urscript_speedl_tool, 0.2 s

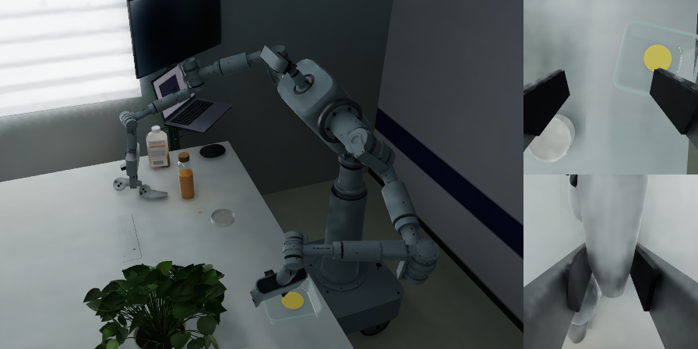R -588 1323 1862, -11 99 -1, -11 0 99, 36. L 24 1197 1070, -20 89 42, 90 -1 44, 88. Base. Head 0 60. Camera 1373, 0 56 83, 100 0 0

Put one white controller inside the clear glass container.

speedl(in_tool([0.006, -0.137, -0.207, -0.26, 0.05, -0.95]), a=5) # right
rq_move(255) # right
speedl(in_tool([0.001, 0.000, 0.002, 0.00, 0.00, 0.00]), a=5) # left
rq_move(3) # left
set_base([0.000, 0.000, -0.03])
set_head([0.00, 0.00])
